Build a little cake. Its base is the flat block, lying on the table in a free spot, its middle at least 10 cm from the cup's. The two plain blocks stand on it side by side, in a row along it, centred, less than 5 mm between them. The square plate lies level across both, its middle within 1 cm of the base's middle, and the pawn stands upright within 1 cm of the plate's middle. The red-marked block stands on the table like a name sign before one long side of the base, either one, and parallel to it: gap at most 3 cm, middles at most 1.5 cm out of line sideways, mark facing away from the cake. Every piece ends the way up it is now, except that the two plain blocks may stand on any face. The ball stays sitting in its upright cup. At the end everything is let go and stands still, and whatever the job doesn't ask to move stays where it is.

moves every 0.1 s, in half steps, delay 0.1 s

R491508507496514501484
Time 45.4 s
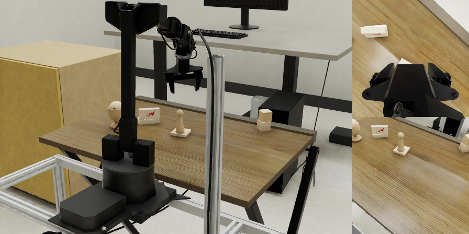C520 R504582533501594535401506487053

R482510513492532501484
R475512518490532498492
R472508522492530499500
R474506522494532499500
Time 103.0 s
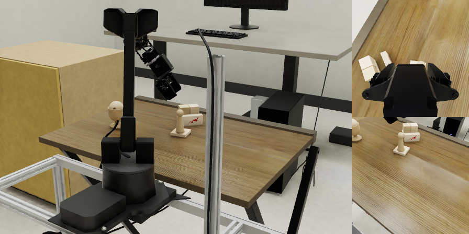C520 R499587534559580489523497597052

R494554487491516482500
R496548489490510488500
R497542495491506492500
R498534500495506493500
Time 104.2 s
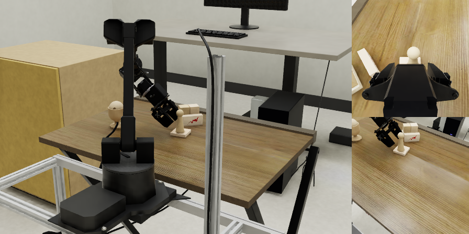C520 R498604531568568473538499593052

R498504502
hold
hold
hold
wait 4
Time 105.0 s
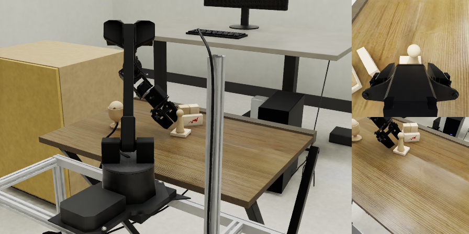C520 R498605531568568473538499593052

hold
R509510497
R513518494
R515520492
R515518492
R518518491
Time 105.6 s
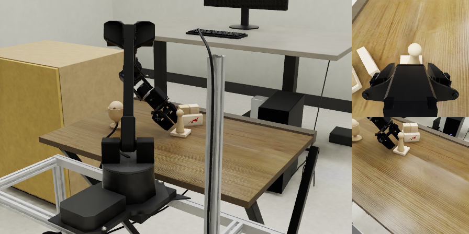C520 R498606532569567474537498593052

R516516490498502502500
R516516490
R516516490
R513512492
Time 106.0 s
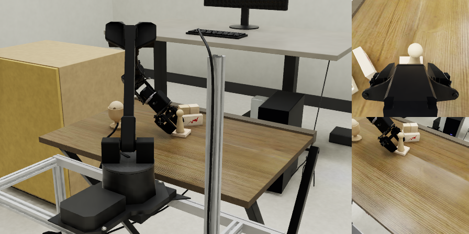C520 R500609531569567473537499593052

R509508493
R509504493
R507504495
R507504495
R507504495
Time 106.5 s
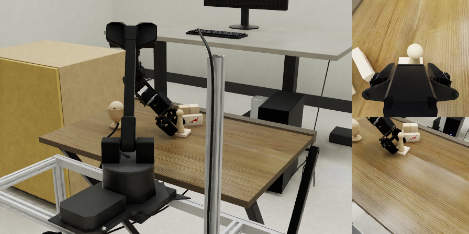C520 R501610530569567473538499593052

R505502497
hold
hold
hold
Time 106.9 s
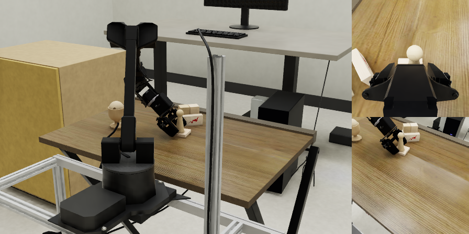C520 R502610530569567472538499592052

R500500500500500502482
R502500500500500502482
R500500500500500500489
R500500500500500500489
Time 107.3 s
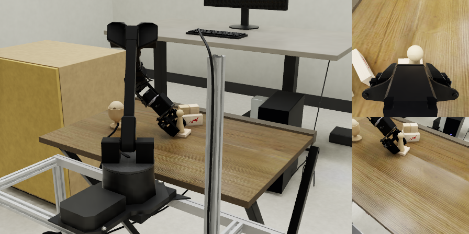C520 R502610530569567472538499592045

R500500500500500502489
R496460501
R494420501
R493438503
R493474503
R493492503
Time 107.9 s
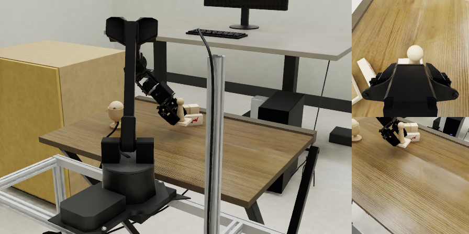C520 R502602530569567473537499593045

R494496501
R493496503
R496498501
hold
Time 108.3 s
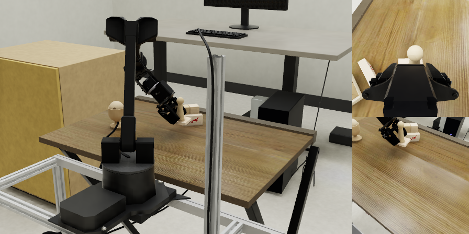C520 R502601530568568473538499593045

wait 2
R500490502500492498490
R502478502500484500490
R502476511502482498490
R504476515505486497490
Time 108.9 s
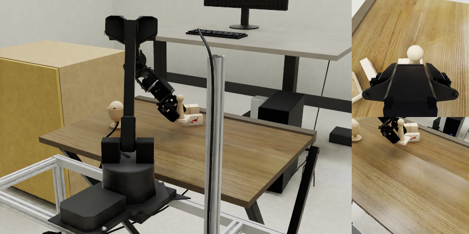C520 R502599530569568475534500594045

R504484527502482498490
R506486537500476498490
R512488549501470496490
R517490558503468496490
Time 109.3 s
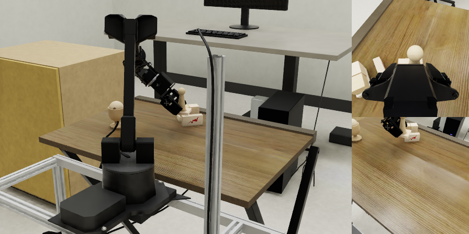C520 R503596535572568485520501598045

R516494561500466498490
R518498564500464498490
R520500564503466496490
R521504556501470496490
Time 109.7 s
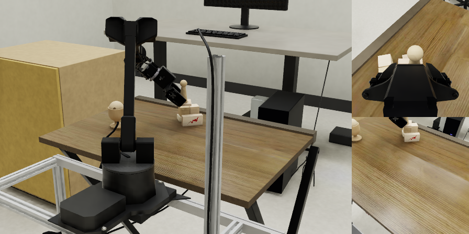C520 R504594548573568505493500600045

R516504535501482496490
R516506527500488498490
R515506529500488498490
R516508527500490498490
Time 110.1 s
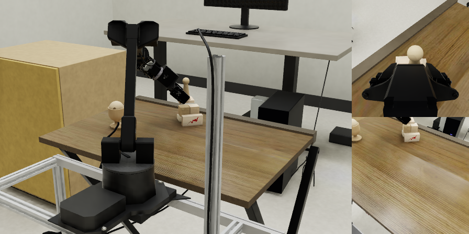C520 R506595556572568515479500598045

R513508518501494496490
R512510514
R509514508
R510514504
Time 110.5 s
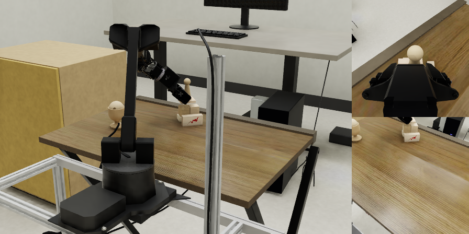C520 R507596559572567518476500597045

R508516501500502500490
R508518499
R508516499
R508508499
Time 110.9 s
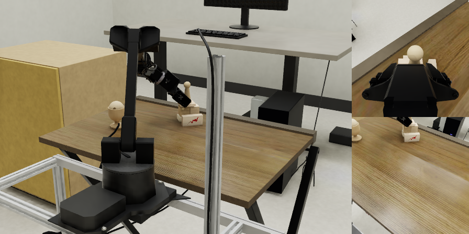C520 R507599559572567517476501597045

R510506500
R510504500
R508504499
R508504499
R508502501
R506502499
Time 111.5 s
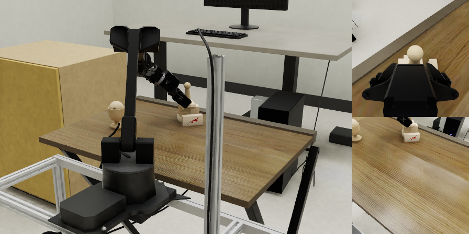C520 R507599560572567518476500597045

R504502499
hold
hold
hold
R500500500500500500514
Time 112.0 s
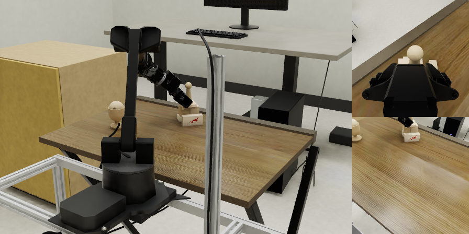C520 R508599560572567518476500597045

R500500500500500500508
R500500500500500500506
hold
hold
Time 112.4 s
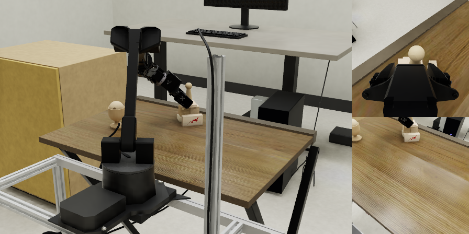C520 R508599560572567517476500597052

hold
R490488496
R481476493498500500500
R453440490
R429410488
R441434498504496503500
R467472503504496503500
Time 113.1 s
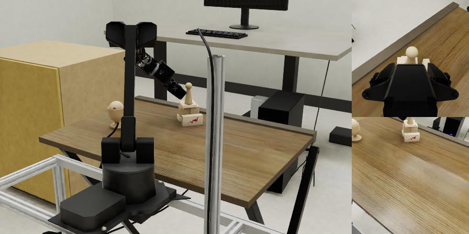C520 R501590558573566516477501597052

R488492500
R494496497
R496496499
R496498497
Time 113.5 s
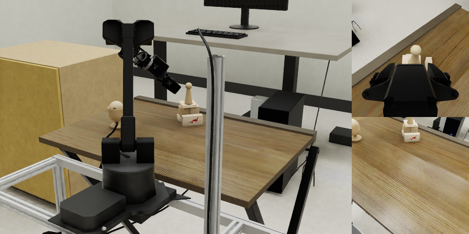C520 R499588558573566518476499597052

R496498499
R496498499
hold
hold
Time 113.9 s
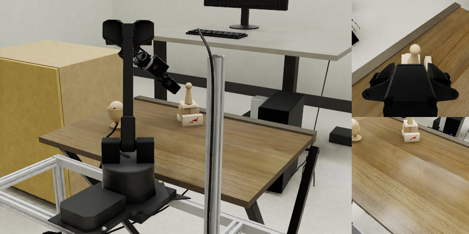C520 R499588558572567518476500597052

hold
hold
hold
hold
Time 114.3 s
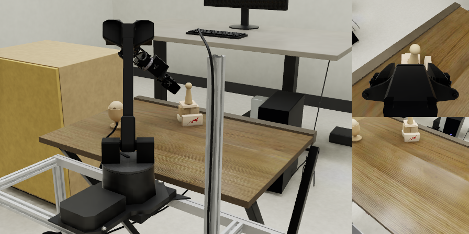C520 R499588558572567518476500597052

hold
hold
hold
hold
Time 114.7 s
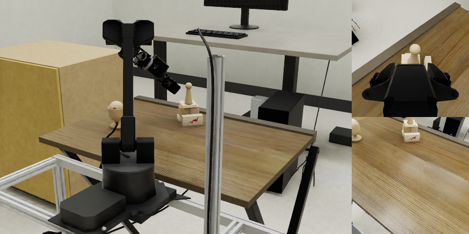C520 R499588558572567518476500597052

hold
hold
hold
hold
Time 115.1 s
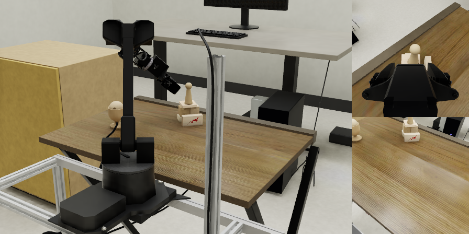C520 R499588558572567518476500597052

done
